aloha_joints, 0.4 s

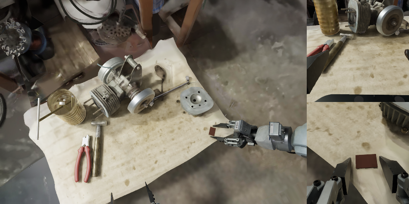R joints -10 33 -49 89 61 -19 -12, 579 -156 11, 52 53 -67, 72 -69 0, 43. L joints 77 -79 -31 -116 -8 24 6, 546 202 121, 96 -15 -23, -16 -99 -2, 101. Camera 551 120 767, 30 -15 -94, -44 -90 0
[1.337, -1.372, -0.532, -2.027, -0.148, 0.421, 0.101, 1.00, -0.167, 0.577, -0.859, 1.561, 1.072, -0.339, -0.211, 0.42]

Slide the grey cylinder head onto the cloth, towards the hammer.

[1.337, -1.372, -0.532, -2.027, -0.148, 0.421, 0.101, 1.00, -0.110, 0.556, -0.845, 1.557, 1.062, -0.376, -0.306, 0.82]
